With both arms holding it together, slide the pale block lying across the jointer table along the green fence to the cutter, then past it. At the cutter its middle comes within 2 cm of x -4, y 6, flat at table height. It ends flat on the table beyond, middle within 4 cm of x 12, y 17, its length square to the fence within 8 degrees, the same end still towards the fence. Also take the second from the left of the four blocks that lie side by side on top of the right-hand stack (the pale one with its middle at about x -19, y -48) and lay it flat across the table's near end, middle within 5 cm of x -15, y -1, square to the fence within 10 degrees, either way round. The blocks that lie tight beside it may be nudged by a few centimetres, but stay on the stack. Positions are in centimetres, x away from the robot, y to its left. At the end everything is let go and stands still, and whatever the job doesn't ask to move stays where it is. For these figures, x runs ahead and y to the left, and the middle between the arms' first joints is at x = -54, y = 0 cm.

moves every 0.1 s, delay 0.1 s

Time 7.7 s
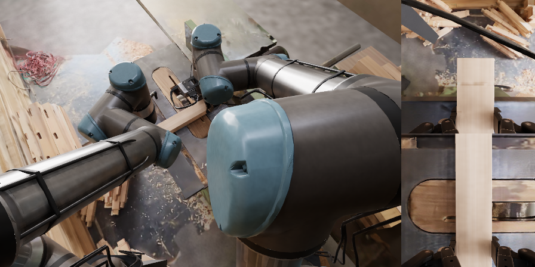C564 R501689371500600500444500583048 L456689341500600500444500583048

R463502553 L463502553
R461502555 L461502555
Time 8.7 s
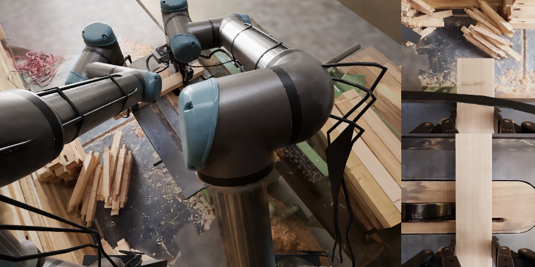C564 R479688404500600500444500583048 L434689374500600500444500583048

R489503514 L488502513
R494503507 L493503507
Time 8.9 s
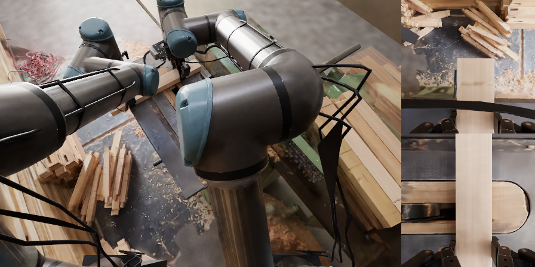C564 R476688407500600500444500583048 L432689377500600500444500583048

R497503503 L496503503
R498503501 L497503501
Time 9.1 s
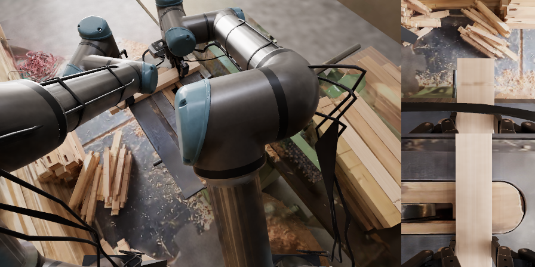C564 R475688408500600500444500583048 L431689378500600500444500583048

R499503501 L498503499
R499503500 L498502499
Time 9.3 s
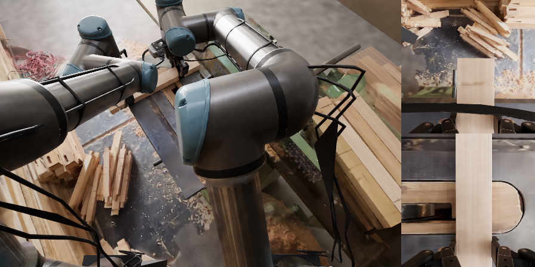C564 R475689408500600500444500583048 L430689378500600500444500583048

R499503500 L499502499
R500503500 L499502499
R500502500 L499502499
R500502500 L499502499
R500502500
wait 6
R500502500500501499527 L500501499500500500527
R500502500500501499527 L500501499500500500527
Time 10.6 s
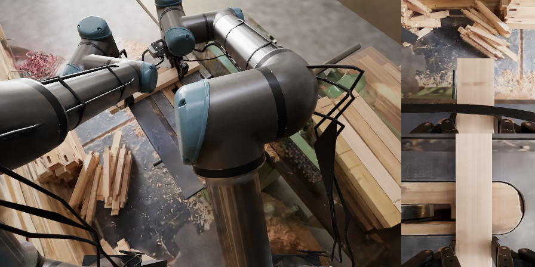C564 R475689408500600500444500583048 L430689378500600500444500583048

R500502500500501499527 L500501499500500500527
R500502500500500500527 L500501499500500500527
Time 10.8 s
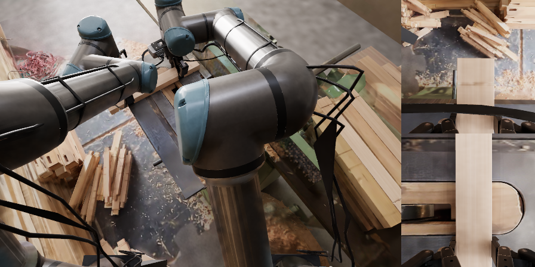C564 R475689408500600500444500583048 L430689378500600500444500583048

R500502500500500500525 L500501499500500500522
R500502499500500500509 L500501499500500500506
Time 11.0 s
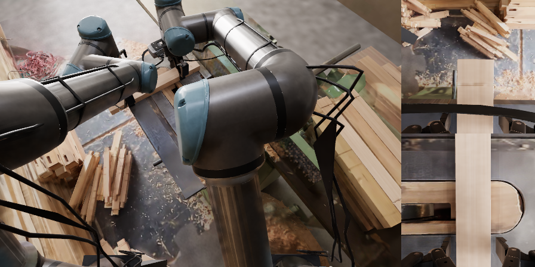C564 R475689408500600500445500583070 L430689378500600500444500583071

R500502499
R500502499
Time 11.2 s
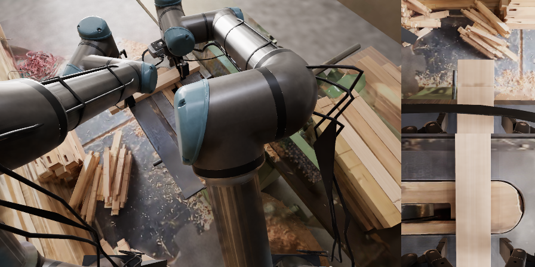C564 R475689408500600500445500583075 L430689378500600500444500583075

R500502499
R499502499
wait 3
R500493500 L500492500
R500485500 L500484500
R500464500 L500463500
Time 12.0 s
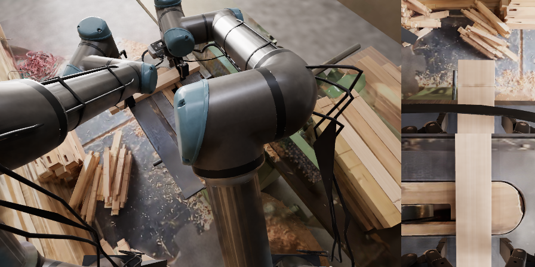C564 R475689408500600500445500583075 L430689378500600500444500583075

R500444501 L500445501
R500421501 L495427496
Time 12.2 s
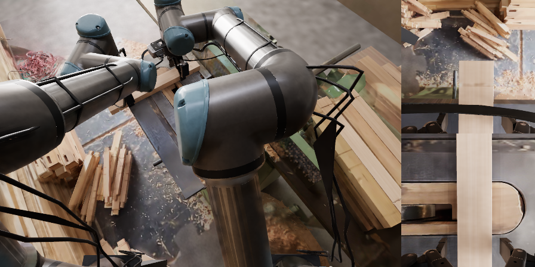C564 R475687408501600499445501583075 L430686378500600500444500583075

R500406501 L490414490
R504396499501499501500 L476410476
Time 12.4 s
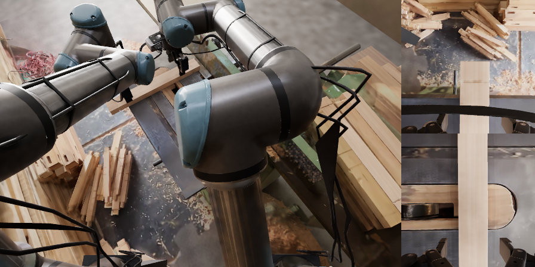C564 R475679408501600499445501583075 L430678378500600500444500583075

R507390498501497501500 L464409464
R522400493501492501494 L452413452
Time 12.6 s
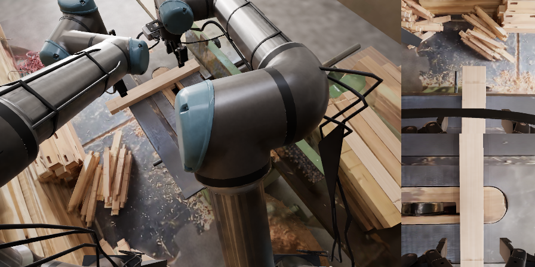C564 R475670408501600499445501583075 L429670377500600500444500583075

R537411489501488500494 L444416444
R560434481500480500486 L444424443
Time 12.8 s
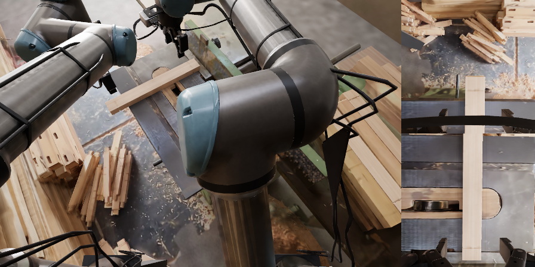C564 R477655407500600500442500582075 L422657370500600500444500583075

R580454474500474500486 L446431444
R597471468500468500482 L456446453
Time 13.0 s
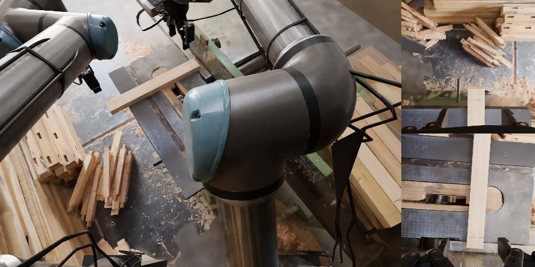C564 R482647406500600500437500577070 L416647364500600500444500583075

R608482464500465500483 L465458462
R614488462501463500480 L477472475
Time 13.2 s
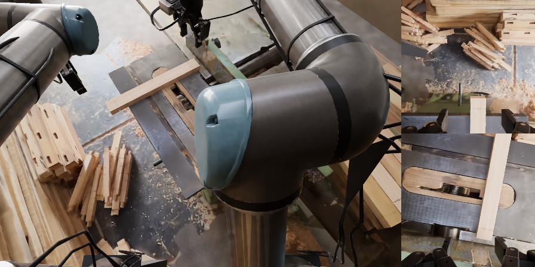C564 R490644403500600499430500571063 L411641359500600500444500583075

R617491460501462500482 L486483485
R618493459501461500480 L492490492
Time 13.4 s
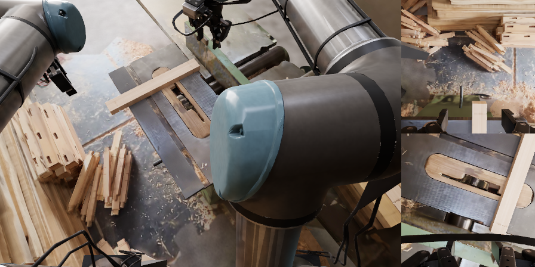C564 R507642398500600499418500557053 L407636354500600500444500583075

R618494459501461500482 L496495497
R618494459500460500480 L498497499
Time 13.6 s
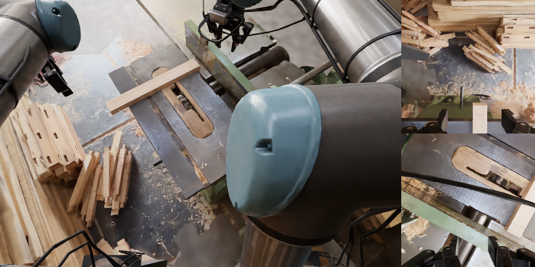C564 R518641395500600500411500547045 L406635353500600500444500583075

R618494459500460500483 L499498500
R619494459500460500480
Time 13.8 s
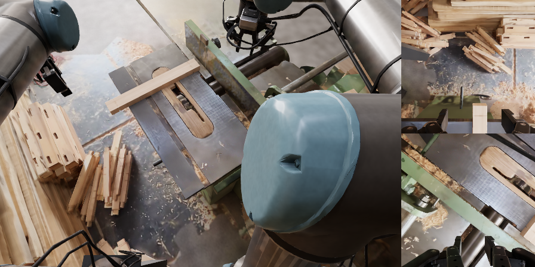C564 R532641390500600500405500531037 L405635353500600500444500583075

R619495459500461500482
R618496459501461500481
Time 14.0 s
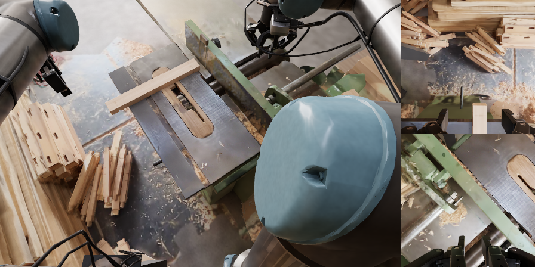C564 R550640384500600499401500511026 L405635353500600500444500583075

R618497460501461500482
R607508463501464500484
